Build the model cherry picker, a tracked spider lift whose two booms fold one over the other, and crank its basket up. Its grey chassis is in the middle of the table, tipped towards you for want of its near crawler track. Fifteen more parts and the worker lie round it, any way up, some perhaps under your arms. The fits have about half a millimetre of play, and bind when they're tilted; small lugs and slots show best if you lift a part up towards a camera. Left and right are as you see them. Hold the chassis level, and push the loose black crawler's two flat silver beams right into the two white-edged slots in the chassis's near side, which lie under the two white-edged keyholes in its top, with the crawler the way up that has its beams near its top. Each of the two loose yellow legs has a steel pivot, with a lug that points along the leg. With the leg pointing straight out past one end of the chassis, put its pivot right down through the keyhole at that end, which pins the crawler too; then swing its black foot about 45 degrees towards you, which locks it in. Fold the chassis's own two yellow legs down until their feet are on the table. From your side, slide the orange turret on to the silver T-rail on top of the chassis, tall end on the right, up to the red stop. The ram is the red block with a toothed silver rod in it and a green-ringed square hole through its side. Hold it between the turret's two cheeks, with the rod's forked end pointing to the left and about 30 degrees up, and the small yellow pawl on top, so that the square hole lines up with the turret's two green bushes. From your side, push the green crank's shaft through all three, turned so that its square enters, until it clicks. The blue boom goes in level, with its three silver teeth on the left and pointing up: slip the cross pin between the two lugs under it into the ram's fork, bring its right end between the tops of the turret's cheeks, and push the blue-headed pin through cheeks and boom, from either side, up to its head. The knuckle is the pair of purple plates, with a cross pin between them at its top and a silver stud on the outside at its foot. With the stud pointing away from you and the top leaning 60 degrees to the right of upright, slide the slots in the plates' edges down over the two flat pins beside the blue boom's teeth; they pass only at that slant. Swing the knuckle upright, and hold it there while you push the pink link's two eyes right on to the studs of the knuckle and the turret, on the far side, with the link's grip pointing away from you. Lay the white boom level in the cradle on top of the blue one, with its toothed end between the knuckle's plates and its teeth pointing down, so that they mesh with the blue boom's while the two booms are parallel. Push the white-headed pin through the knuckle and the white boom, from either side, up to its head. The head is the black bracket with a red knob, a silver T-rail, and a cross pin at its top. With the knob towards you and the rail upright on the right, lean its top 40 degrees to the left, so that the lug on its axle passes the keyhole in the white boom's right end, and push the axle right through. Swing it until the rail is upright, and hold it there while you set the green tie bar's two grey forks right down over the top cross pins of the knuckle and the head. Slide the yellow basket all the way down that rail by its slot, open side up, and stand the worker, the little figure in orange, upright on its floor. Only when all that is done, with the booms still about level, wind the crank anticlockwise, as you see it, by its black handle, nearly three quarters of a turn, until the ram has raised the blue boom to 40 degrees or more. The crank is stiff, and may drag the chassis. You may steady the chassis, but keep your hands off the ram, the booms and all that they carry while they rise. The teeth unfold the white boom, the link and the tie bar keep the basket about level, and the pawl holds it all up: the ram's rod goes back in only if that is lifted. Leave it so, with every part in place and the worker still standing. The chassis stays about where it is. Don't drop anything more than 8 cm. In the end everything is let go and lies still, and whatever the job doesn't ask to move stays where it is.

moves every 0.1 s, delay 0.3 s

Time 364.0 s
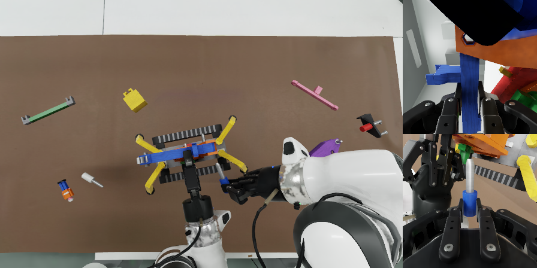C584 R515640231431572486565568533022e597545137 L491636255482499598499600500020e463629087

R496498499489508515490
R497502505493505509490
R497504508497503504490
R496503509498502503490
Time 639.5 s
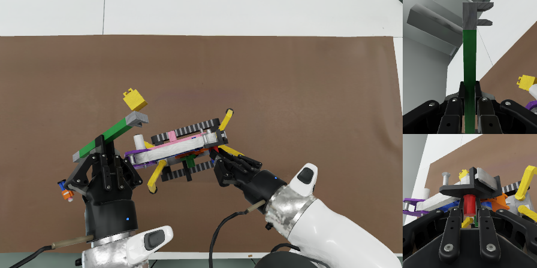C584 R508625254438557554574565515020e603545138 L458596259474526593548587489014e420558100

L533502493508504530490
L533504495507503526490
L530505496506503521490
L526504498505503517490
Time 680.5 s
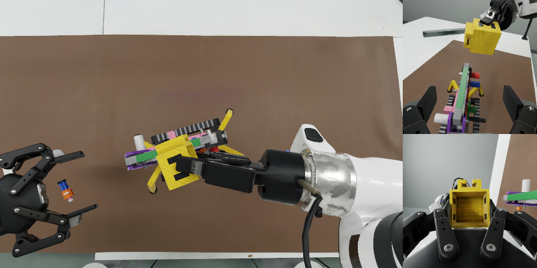C584 R492580250402513516516597517057e602545135 L455584243588536529534492406083e401553104

R509504509516493487490 L457510496491502512500
R509505510516492487490 L457511498491503512500
R507504508512493491490 L471507500493503507500
R507505509512492491490 L471509503493503507500
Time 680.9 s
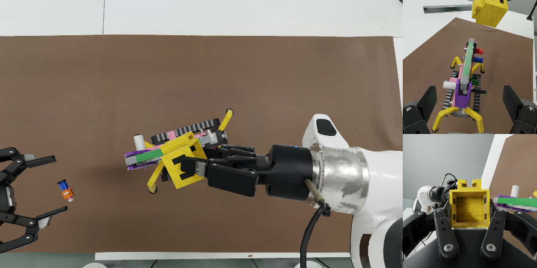C584 R494581251403522514525591532057e602545135 L441589241581552527537489408083e402553104

R508506509513491490490 L468513504492503509500
R510507510514491488490 L462517503491503511500
R512507510515490488490 L459518504490502512500
R513507511515489488490 L459520504490502512500
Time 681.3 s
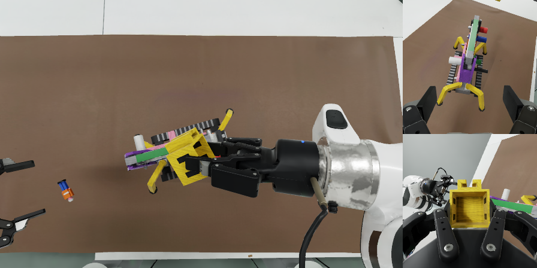C584 R496582252405529512531585543057e602545136 L431593239574563524539488409083e403552106

R513507510515489488490 L463520504490502511500
R514508511515488487490 L465523504490502512500
R515509512516487487490 L466527504489501514500
R513508511513488488490 L473523504490502512500
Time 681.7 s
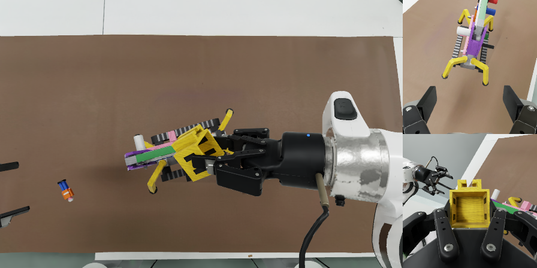C584 R499583254408537510536575556057e601545137 L418600238563575519543487411083e404551110

R515510512514486488490 L477528505489501514500
R517512513516485487490 L478533505489501516500
R514510512513487489490 L485526506491501512500
R515510512512488489490 L492531509493501510500
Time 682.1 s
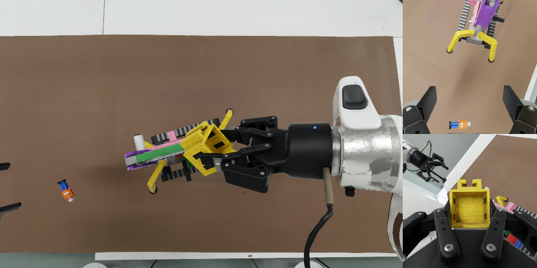C584 R503585256411546506537562569057e600545140 L407608238550585513546486413083e404550114

R515510511512487488490 L496537510494501509500
R515510510511487489490 L499539509495501509500
R517511511513485488490 L501530507496501505500
R520514513514482487490 L502519505497501502500
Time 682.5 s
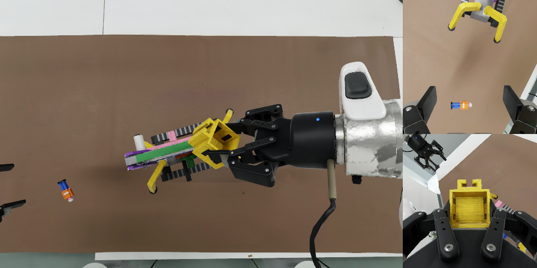C584 R506588258415553503534549580057e599545143 L403616238538592506550485414083e405549117

R521516514515480486490 L500509504
R522517515515479485490 L499505505
R521518515515478485490 L500505505
R521519515515478485490 L501505505
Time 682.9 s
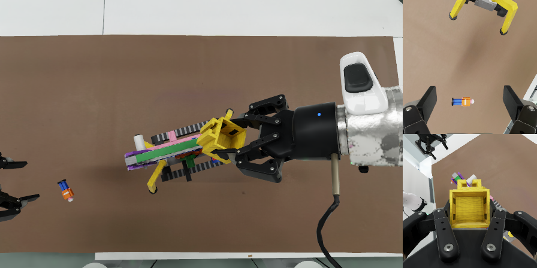C584 R510591259421562499526535590057e598546146 L403623238533594503551485415083e405548119

R520519514514477486490 L501505505
R520519513513477486490 L501504504
R519520512512476486490 L501502504
R519520512512476486490 L501499503
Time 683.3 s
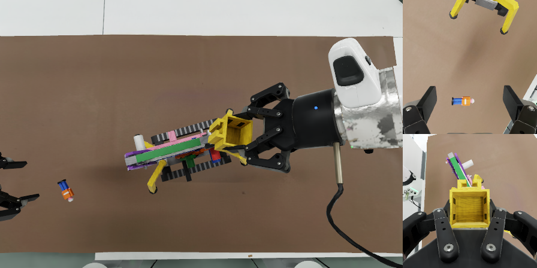C584 R514596262430572494510518598057e596547151 L403624239533594503551485415083e405548120

R518522511511475486490 L501497502
R516523510510476487490 L501497501
R513518509507482490490 L501498500
R510517507505488493490
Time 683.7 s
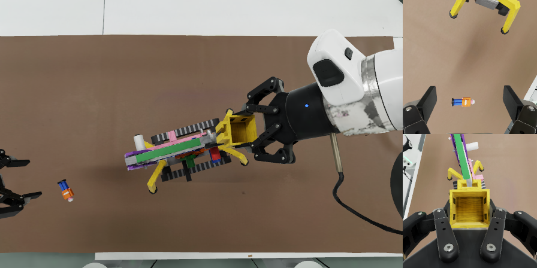C584 R518601264441580489489506599057e594548156 L403625240533594502551484415083e405548121

R509515506503493494490
R509514504502495495490 L501500498
R508514503501496496490 L501500498
R508514503501497496490 L501500498
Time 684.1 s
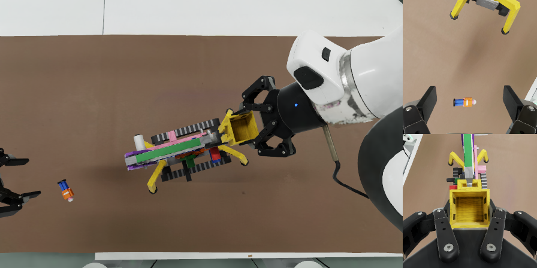C584 R519606265447584486476501597057e592549160 L403624240533594503550485415083e405548121

R508515503501497496490 L501500498
R509516503501497496490
R509514503502497496490
R509512502502498496490
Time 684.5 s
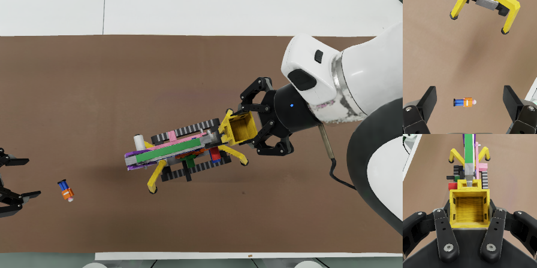C584 R519608265448584485475501597057e592550161 L403624240533594503550485415083e405548121

R509509502502498497490
R509508501502498497490
R509507501502498497490
R509507501502498497490
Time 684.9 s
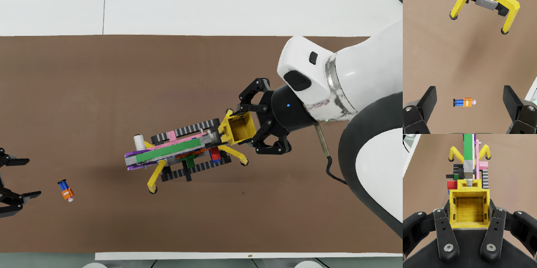C584 R519610266448584485474501597057e591550161 L403624240533594502550485415083e405548121

R508505500501499497490
R506503500
R504501500
R502500500
